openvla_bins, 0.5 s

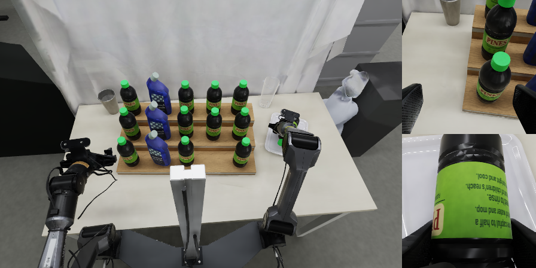R 426 -11 1129, 41 7 91, 84 36 -40, 65. L -360 64 782, -12 -29 95, 99 -9 10, 87. Camera 976, 0 -56 -83

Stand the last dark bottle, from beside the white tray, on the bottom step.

128 127 128 128 129 128 98 128 128 128 128 128 128 225
